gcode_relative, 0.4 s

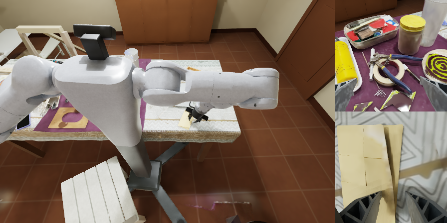R 195 -345 16, 6 20 -98, -27 -94 -21, 27. L 351 398 200, 74 -31 -60, -38 -92 1, 78. Camera -340 -248 821, 59 7 -80, 10 -99 -1

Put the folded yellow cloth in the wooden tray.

T1 G91 G1 X-0.9 Y-1.1 Z2.2 A0.0 B0.0 C0.0 S27.5
